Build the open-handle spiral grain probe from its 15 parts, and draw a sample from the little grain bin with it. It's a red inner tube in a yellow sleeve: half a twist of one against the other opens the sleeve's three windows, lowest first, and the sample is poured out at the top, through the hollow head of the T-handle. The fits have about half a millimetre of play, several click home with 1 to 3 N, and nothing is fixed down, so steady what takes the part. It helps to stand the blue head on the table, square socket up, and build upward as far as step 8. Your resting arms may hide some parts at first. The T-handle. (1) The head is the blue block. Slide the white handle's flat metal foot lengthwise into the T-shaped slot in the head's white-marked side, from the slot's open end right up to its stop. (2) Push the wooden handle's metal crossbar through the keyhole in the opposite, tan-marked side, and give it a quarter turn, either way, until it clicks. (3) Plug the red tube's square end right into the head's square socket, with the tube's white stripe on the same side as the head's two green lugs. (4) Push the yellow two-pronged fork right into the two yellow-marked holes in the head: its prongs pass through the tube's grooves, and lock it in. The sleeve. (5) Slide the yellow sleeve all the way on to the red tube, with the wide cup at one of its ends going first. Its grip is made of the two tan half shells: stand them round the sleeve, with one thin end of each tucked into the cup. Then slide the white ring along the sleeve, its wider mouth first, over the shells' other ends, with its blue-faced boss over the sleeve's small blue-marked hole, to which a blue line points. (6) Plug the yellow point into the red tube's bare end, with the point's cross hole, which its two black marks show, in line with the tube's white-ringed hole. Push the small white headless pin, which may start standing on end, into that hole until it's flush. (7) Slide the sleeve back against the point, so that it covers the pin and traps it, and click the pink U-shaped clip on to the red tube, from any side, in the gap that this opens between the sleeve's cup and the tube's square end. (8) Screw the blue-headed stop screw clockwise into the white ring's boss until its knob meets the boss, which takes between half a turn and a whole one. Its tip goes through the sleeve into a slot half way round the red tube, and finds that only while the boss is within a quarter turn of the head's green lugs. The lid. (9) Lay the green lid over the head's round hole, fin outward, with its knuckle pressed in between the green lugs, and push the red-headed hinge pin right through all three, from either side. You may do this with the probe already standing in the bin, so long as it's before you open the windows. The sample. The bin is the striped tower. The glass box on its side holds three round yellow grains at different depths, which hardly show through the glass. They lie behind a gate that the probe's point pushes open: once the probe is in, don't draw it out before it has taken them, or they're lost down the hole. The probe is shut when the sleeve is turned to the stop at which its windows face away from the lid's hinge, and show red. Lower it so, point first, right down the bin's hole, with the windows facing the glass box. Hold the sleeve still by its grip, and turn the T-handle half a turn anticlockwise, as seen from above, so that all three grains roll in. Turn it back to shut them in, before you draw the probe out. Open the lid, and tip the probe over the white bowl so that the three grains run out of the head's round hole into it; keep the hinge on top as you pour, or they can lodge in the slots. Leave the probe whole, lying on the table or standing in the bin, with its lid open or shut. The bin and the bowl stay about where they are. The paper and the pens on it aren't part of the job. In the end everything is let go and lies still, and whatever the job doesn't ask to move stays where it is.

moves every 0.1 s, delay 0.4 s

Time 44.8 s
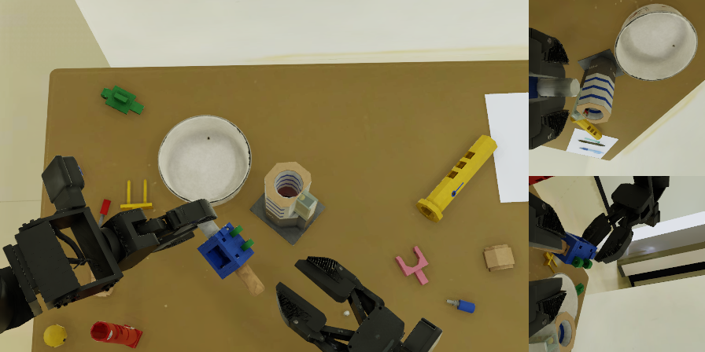C576 R516735274423512563564519575033e612690173 L486741294561572533562430536022e382669222

L491527496484492505490e510518508
L492528497485491506490
L492529497485490507490
L492529496485490507490
L493530495486491507490
